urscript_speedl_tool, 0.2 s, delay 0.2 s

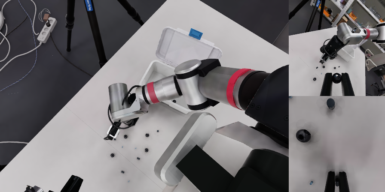R -82 927 198, 0 100 0, -87 0 49, 6. L -200 668 -50, 36 30 88, 79 -61 -11, 14. Camera 940, 0 95 31, 100 0 0

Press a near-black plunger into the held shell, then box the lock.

speedl(in_tool([0.001, -0.003, -0.032, 0.00, 0.00, 0.00]), a=5) # right
rq_move(255) # right
speedl(in_tool([0.000, 0.000, 0.000, 0.00, 0.00, 0.00]), a=5) # left
rq_move(255) # left
